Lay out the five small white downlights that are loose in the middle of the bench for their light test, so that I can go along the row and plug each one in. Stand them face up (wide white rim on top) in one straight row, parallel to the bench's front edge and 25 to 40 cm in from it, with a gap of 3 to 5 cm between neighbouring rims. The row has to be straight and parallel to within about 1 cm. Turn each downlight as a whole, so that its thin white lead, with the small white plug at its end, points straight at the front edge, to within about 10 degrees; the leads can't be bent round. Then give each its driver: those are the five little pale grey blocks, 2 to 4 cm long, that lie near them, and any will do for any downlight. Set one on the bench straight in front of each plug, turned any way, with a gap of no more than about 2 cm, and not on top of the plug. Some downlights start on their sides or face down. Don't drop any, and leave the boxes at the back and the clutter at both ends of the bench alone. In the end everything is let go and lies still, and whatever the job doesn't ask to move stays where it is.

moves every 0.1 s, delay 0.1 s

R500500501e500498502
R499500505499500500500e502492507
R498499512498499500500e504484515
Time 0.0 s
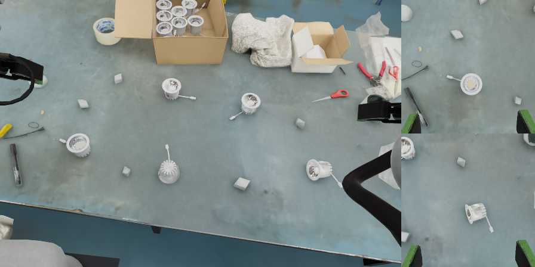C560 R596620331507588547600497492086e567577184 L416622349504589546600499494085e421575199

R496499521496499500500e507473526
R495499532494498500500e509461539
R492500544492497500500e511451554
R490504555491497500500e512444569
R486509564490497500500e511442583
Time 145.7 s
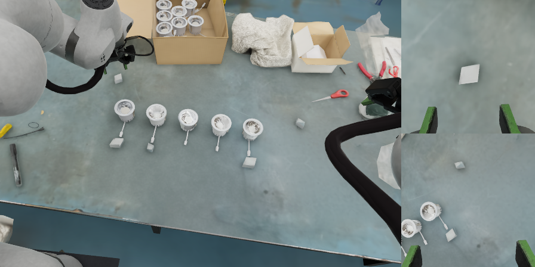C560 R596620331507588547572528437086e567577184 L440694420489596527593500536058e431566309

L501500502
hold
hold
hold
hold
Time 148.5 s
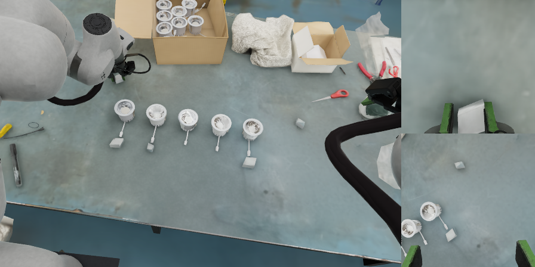C560 R596620331507588547572528437086e567577184 L438714428493595530598500522026e429580323

L500499498499500500475
L500499498499500500475
L499499498499499500475
L499499498
L499486498
L499474498
L500462498
L500455496
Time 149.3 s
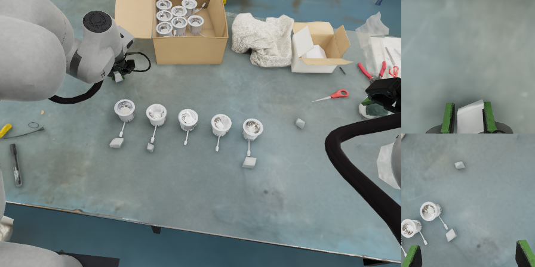C560 R596620331507588547572528437086e567577184 L438712429493595530598500522025e429579322

L500452495
L500453492
L500467490
L500481489
L501493488
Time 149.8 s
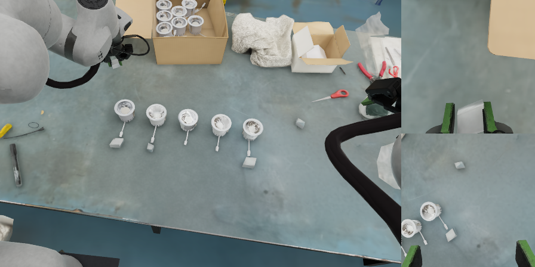C560 R596620331507588547572528437086e567577184 L437697431493595531597500522025e427572316

L501499488
L501500488
L501499490
L501497491
L500496494
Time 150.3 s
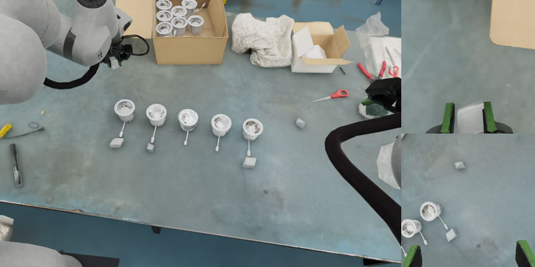C560 R596620331507588547572528437086e567577184 L438697429493595530597500523025e427571315

L500496496
L500497498
hold
hold
L500502501
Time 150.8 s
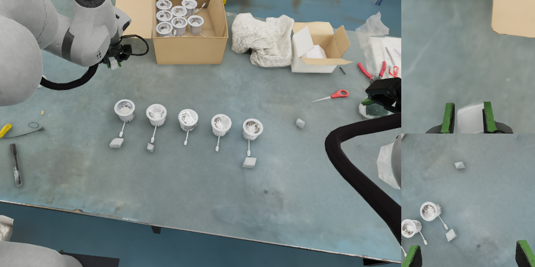C560 R596620331507588547572528437086e567577184 L438695427493595530597500523025e427570313

L500502502
L500502502
L500502502
L500501502
L500501502
L500501502
L510501492501502500490
L519501482501504500490
L528501472501505500490
L533498466502506500490
L534495464502506501490
L533493462503505501490
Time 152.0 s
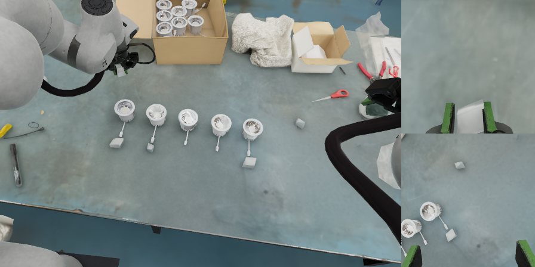C560 R596620331507588547572528437086e567577184 L445698420495596528598500518025e429568311

L532492462503504501490
L531492462504504501490
L530492463504504500490
L530493463504504500490
L529493463504504500490
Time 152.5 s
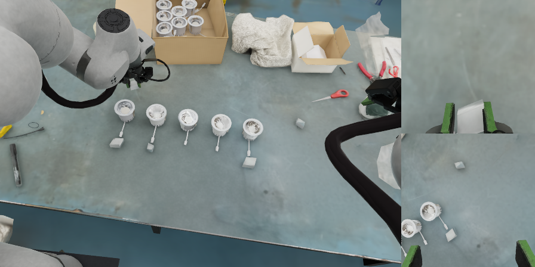C560 R596620331507588547572528437086e567577184 L457698407497596527599500510025e432563305

L529493464504503500490
L530493464504503500490
L530493464504504499490
L531493464504504499490
L530493464504504499490
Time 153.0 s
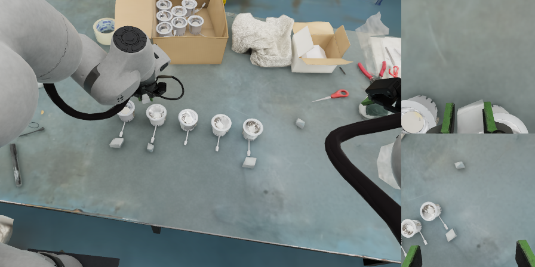C560 R596620331507588547572528437086e567577184 L468698393498596528600501504025e435560298

L531493464504504499490
L531493465504504498490
L532493465504503498490
L532493465503503498490
L532494465503504498490
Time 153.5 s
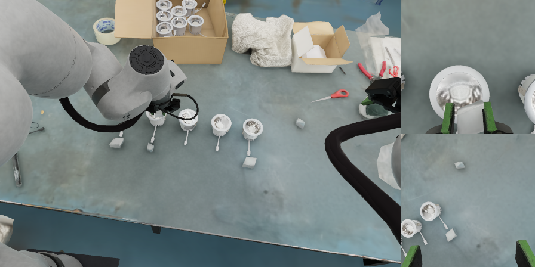C560 R596620331507588547572528437086e567577184 L480697380499596528600502497025e437557292

L532494465503504498490
L533494464503504498490
L534494464503504498490
L534499464503504498490
L533503465503504498490
